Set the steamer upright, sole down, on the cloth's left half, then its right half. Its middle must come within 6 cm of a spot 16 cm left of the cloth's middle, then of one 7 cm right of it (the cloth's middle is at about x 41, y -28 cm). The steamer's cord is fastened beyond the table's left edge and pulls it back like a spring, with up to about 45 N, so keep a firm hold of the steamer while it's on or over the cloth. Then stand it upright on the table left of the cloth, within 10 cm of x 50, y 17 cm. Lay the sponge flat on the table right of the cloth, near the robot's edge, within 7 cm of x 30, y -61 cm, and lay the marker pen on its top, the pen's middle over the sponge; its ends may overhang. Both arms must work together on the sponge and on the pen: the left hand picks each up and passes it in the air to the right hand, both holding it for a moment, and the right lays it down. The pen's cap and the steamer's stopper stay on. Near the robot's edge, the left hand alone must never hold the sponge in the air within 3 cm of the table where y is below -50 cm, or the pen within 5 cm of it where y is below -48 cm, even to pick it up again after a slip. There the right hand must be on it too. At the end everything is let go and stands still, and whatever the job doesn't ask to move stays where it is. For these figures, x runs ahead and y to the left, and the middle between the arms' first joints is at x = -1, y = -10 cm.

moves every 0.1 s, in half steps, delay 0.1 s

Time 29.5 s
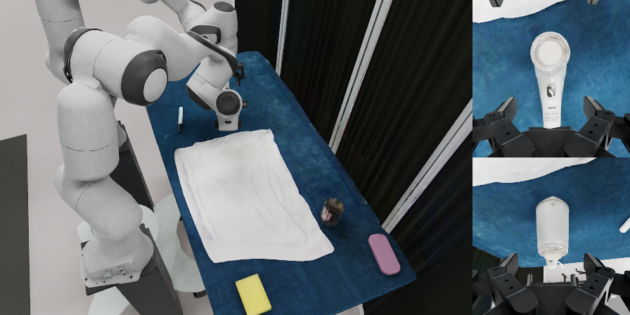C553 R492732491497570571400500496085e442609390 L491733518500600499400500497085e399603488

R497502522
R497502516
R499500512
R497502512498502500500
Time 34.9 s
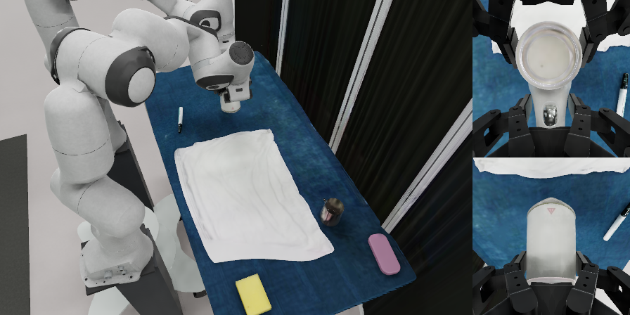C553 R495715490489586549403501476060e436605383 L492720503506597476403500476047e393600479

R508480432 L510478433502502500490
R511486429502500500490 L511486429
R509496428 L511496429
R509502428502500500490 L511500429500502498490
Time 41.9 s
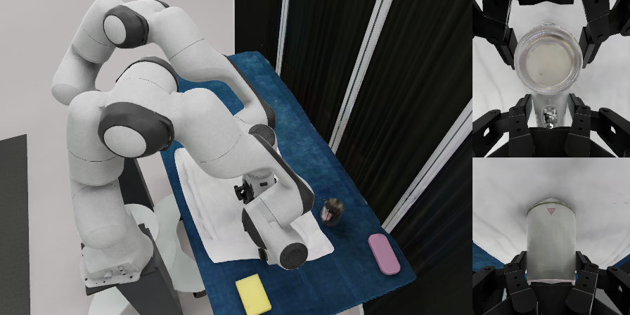C553 R519746383483569570403500476059e459609363 L517749397499600504403499477047e438629462

R509510469 L507508469492502498490
R508508473 L506506473492502498490
R505506478 L503506478492500498490
R505506478 L503506478493500496490
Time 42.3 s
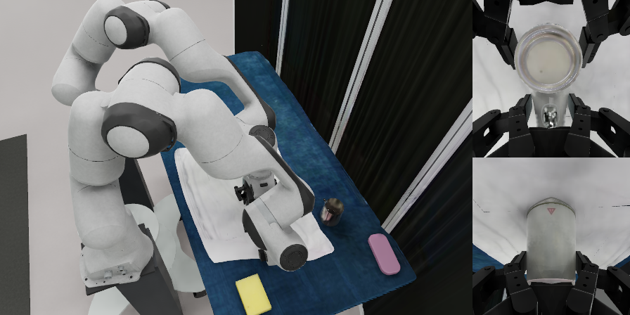C553 R519747383483569570403500477059e460610363 L517750397499600504403499477047e438630462

R505504477 L503506476493500496490
R505504477 L503506476492502498490
R505504477 L503506476492502498490
R505504477 L503506476492502498490
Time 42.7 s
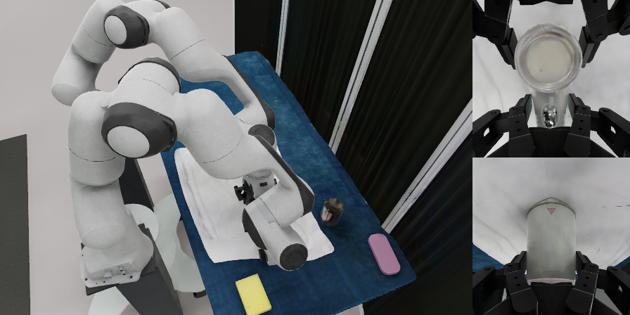C553 R519747383483569570403500477059e459609363 L517750397499600503403500477047e437629462

R505504477 L503506476492500498490
R505504477 L503506476492500498490
R505504477 L503504476492500498490
R505504477 L503504476492500498490
R505504477 L503504476492500498490
R505504477 L503504476492500498490
R505504477 L503504476494500499490
R505504477 L501504476494500499490
R502478482 L500478482494500499490
R500452490 L498452489494500499490
R496440511 L494442509492500498490
R493450525 L491450525492500498490
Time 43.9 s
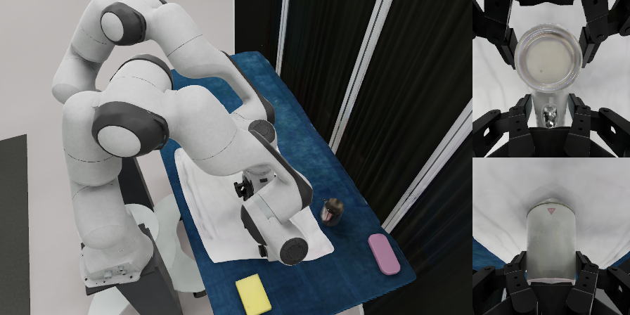C553 R519740386484570570403500477059e455607362 L516742400499600503403500477047e435625464

R490478537 L488476536492500498490
R494488540 L490486539493500496490
R493492541 L490488539495500497490
R491494541498500500490 L489490541494500499490
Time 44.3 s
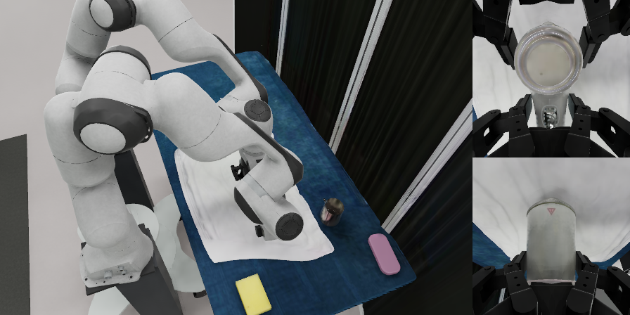C553 R516737399483570569403500476059e448604363 L513740413499600503403500477047e429619469

R493498541 L491494541494500499490
R495498544 L491494543493500496490
R492498545 L490492545495500497490
R490498545 L488492545
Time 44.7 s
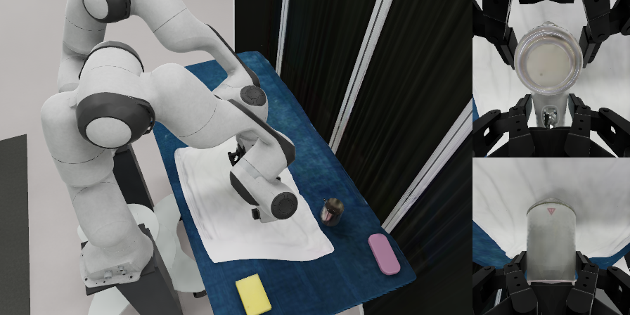C553 R513737412482570569403500475059e447603366 L510740426499600502403499476047e424614473

R492498545 L490492545
R492498547 L490492547
R491500549 L489492549
R493500550498500498490 L489492549
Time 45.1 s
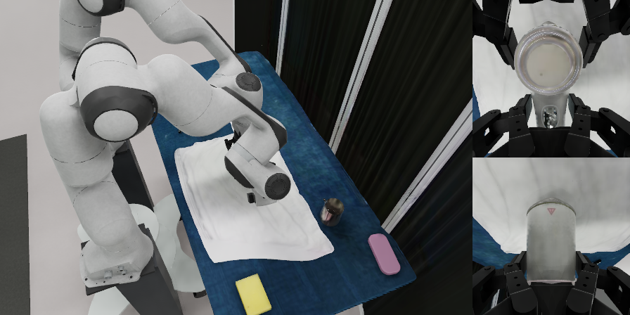C553 R511737425482570569403500476059e445603369 L508740439499600501403499476047e419611476

R493500550 L491494549497498497490
R493502552 L491494551
R493502552 L491494551
R493502554500500500490 L489494553
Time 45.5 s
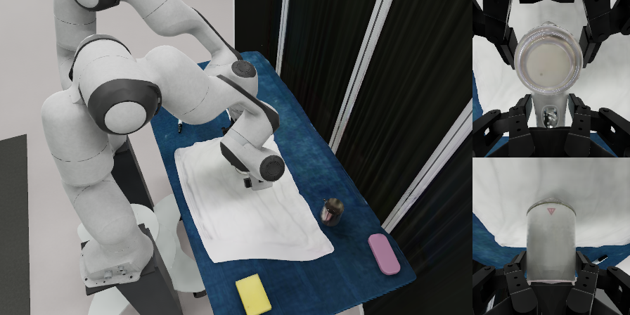C553 R508737438482571569403500475059e445604373 L505740452499600501403500476047e414608479

R493502554 L491494553
R492502556 L490494555
R492502556 L490494555
R492502558 L488494557498498498490
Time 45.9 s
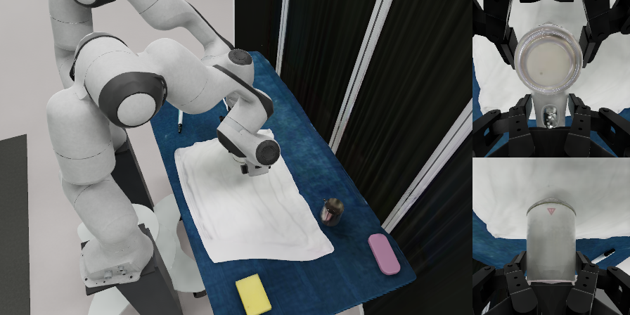C553 R506737451482570569403500475060e446605377 L503740465499600501403499475047e410607481

R491502559498498500490 L490494557
R491502559 L490494557
R491502559 L489494559
R491502559 L489494559
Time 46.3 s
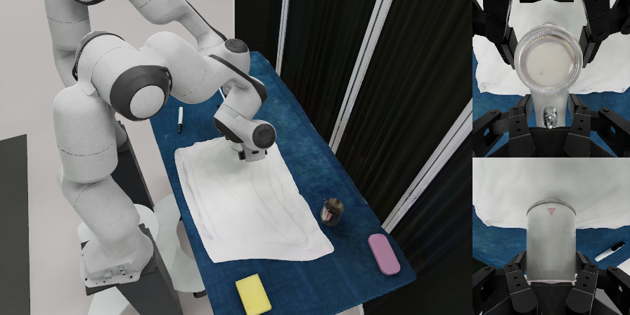C553 R503737465481571568404500474060e446607382 L500740478500600500403500474047e407605483

R491502561 L489494561
R490502563 L489494561
R490504563 L487494561500500500490
R491504561 L489494561
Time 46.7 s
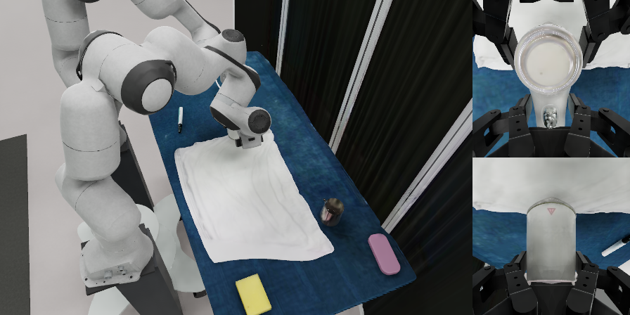C553 R501737478481571568404500473060e447610388 L497740491499600500403500474047e405605485

R490502563500500500490 L489494561
R490502563 L489492561
R490504563 L487494561500498498490
R490506563 L489496561
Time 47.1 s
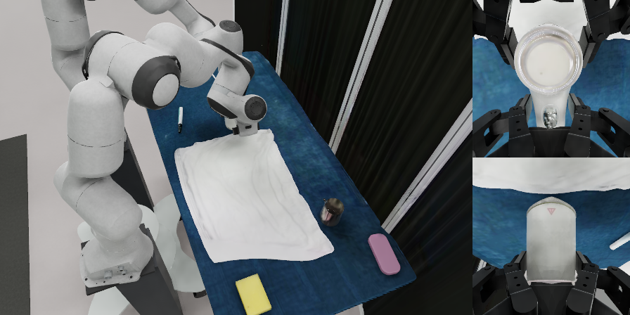C553 R498737492481571568404500473060e448613394 L495740505499600500404500473047e404605488

R492512558500500500490 L490504555
R494516548 L492508545
R499516535 L497508532
R500520520 L500512520
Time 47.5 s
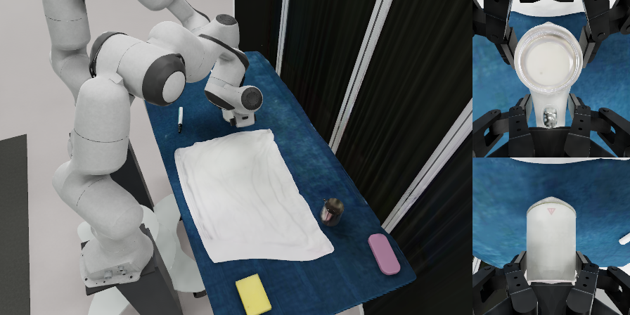C553 R496740502481571568404500472060e449617399 L492742515500600500404500473047e405606491

R501524513 L500514510
R500526508 L499518506
R502520509 L501512506
R502516509 L501506506
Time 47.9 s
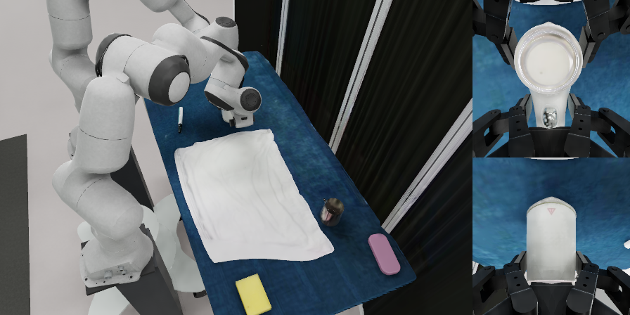C553 R495744504481571568404500472060e451620402 L492747517500600500404500473047e407607493

R503514507 L501506506
R503512505
R503510503 L502500500
R504508501 L502498500
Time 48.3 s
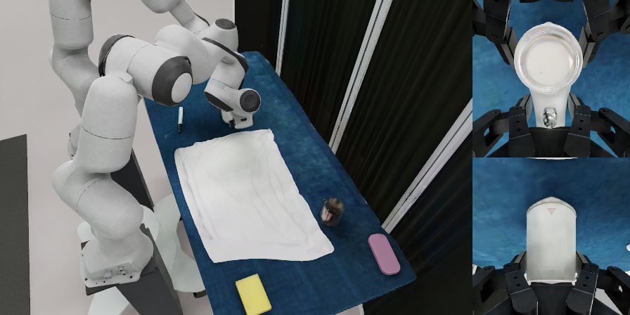C553 R495746505481571568404500472060e452621403 L491748518500600500404500473047e408608495

R504510501 L502502500
R504512501 L502504500
R504508501
R502506500
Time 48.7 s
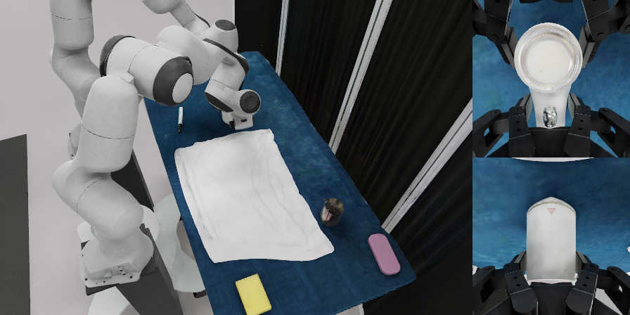C553 R495747505481571568404500473060e452622404 L492749518500600500404500473047e408609495

R502504500
R502504500
R502504500
R502504500
R502504500
R502504500
R502504500
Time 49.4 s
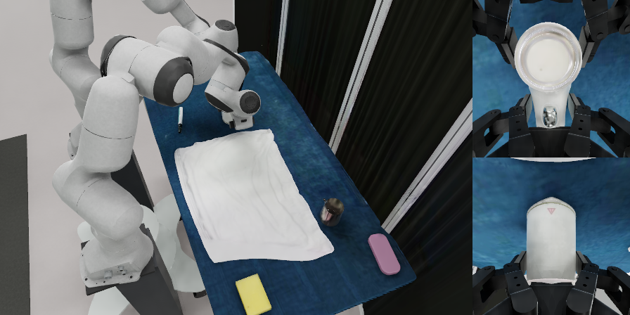C553 R495747505481570568404500473060e452622404 L492749518500600500404500473047e408609495

hold
hold
hold
hold
R502500500500500500525 L500498498500500502526
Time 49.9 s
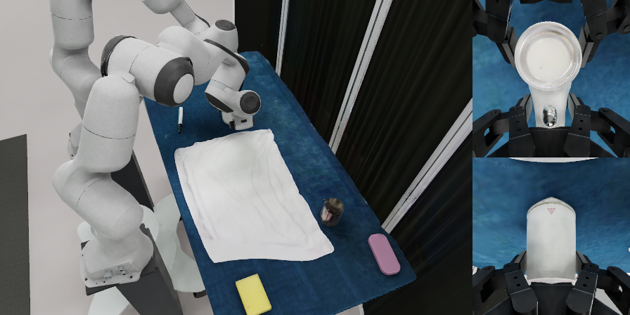C553 R495747505481570568404500473060e452622404 L492749518500600500404500473047e408608495

R500500500500500500525 L500498498500500502526
R500500500500500500525 L498498498500500500526
R498498502500498500519 L498502500498498500520
R504474482500498500511 L496488501498500502511
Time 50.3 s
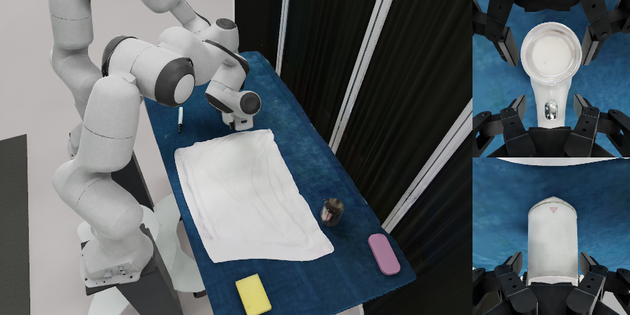C553 R496748505481571568404500473082e452621403 L492748518500600501404500473070e407607493

R508454461 L498464502498504502500
R508442442500496500500 L494448501500504502500
R504446442 L490450500500504500500
R500460443 L476464499498506500500
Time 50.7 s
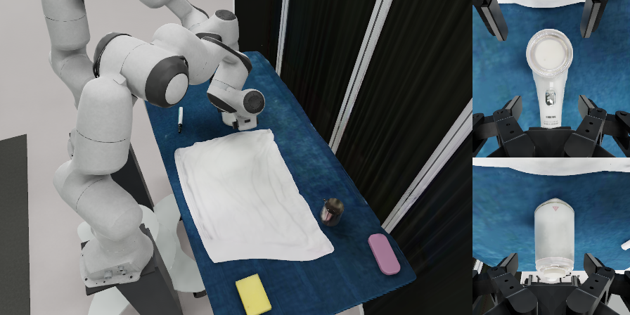C553 R499739496481571568404501472085e450616396 L492737518500600501403501476072e401604488

R499462440500496502500 L465470499498506502500
R496466434 L451484498498506502500
R496468432502496502500 L448496495500506500500
R492478431 L442512496498504500500
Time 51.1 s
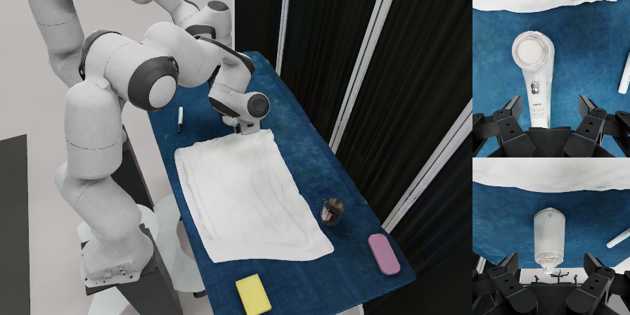C553 R500733483480571568404500471085e446610388 L483732517500600500402500481072e394601482

R490482430500494500500 L444516496500504500500
R491486428 L446518496498504500500
R488486430 L447518497500504500500
R489486428 L445518498498504500500
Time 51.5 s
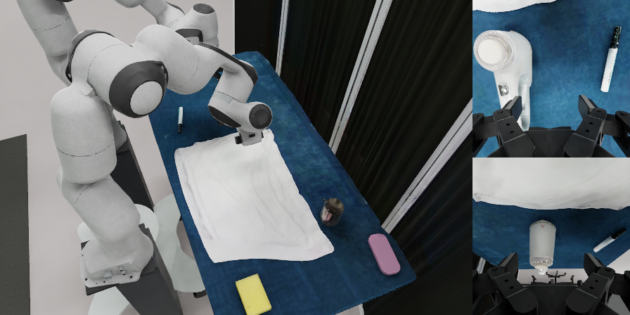C553 R500730469479571567405501469085e443605380 L472734515500600500401500484072e388599476

R488486430502496500500 L446516496500504500500
R488484430 L446516496498504500500
R488486430502496502500 L446516494500504500500
R487486430500494502500 L448518495498504500500
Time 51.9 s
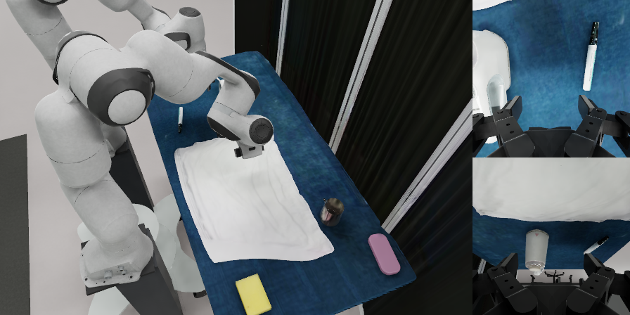C553 R499728454478571567405501468085e439602372 L460736514500600500401500487072e382598471

R488486430 L448520495500506500500
R490486430 L448524495500506500500
R487488430 L450526495500506498500
R488490459 L472518498
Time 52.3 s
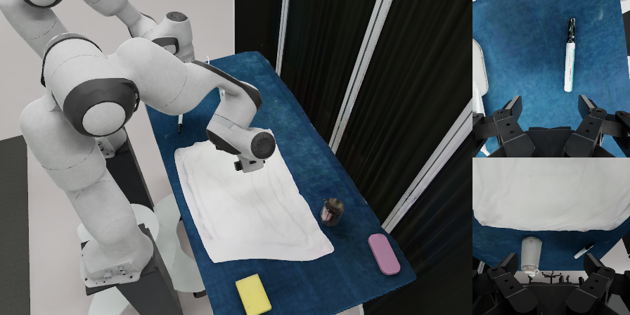C553 R498727440477571566406500467085e435600366 L449740513500600501400500491072e378598468

R489490465502496500500 L478520499
R489492465 L480524498498502502500
R490492453 L474530498
R490492471 L485520501
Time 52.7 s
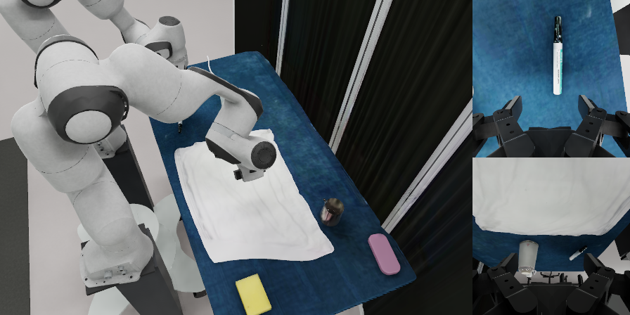C553 R498726432477571567406501466085e432599362 L444744513500600500400500492072e378598468

R489494483 L496518501500502500500
R491494484500496500500 L498520500
R493494476 L496526499
R492492480 L498522502
